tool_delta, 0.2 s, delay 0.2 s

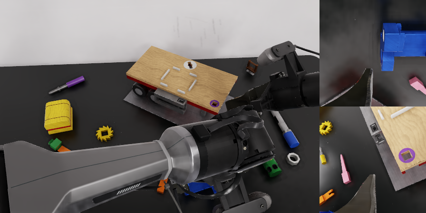R 161 429 356, -64 66 40, 72 32 62, 80. L 67 478 218, -9 96 26, -95 -1 -31, 87. Camera 567, -2 78 62, 100 3 0

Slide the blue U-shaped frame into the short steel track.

R500500500500500500501 L503500532501501499499
